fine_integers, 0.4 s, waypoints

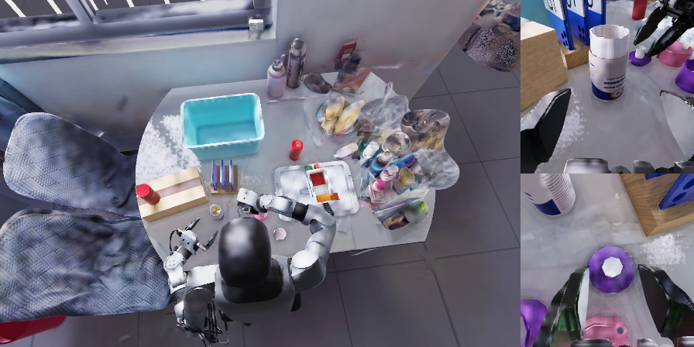R 274 21 32, 24 60 -77, 93 -38 -1, 42. L 193 165 56, 75 -62 -22, -64 -77 1, 78. Camera -21 -20 1068, 37 -2 -93, -8 -100 -1
27365,2120,3169,-21898,-14724,-7874,4152,19281,16521,5642,20407,-7310,16257,7779

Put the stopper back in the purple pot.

27510,2744,2529,-21838,-14797,-7849,4196,19278,16529,5648,20438,-7302,16239,7838
